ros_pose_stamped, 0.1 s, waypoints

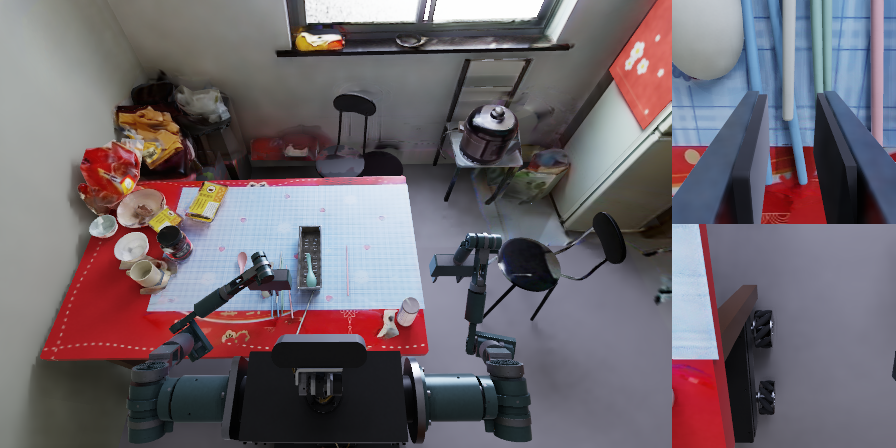R 427 -416 124, 1 2 -100, -1 -100 -2, 80. L 405 223 66, -1 0 -100, 0 -100 0, 16. Camera -90 -40 1320, 54 2 -84, 0 -100 -2
right_pose: {position: {x: 0.4271, y: -0.4155, z: 0.1242}, orientation: {x: -1.000, y: 0.005, z: -0.004, w: 0.008}}
right_gripper: {position: 0.0800}
left_pose: {position: {x: 0.4049, y: 0.2235, z: 0.0665}, orientation: {x: 1.000, y: 0.002, z: -0.004, w: 0.002}}
left_gripper: {position: 0.0160}

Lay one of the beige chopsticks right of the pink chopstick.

right_pose: {position: {x: 0.4271, y: -0.4155, z: 0.1242}, orientation: {x: -1.000, y: 0.006, z: -0.004, w: 0.008}}
left_pose: {position: {x: 0.4052, y: 0.2241, z: 0.0656}, orientation: {x: 1.000, y: 0.003, z: -0.006, w: 0.002}}
left_gripper: {position: 0.0159}
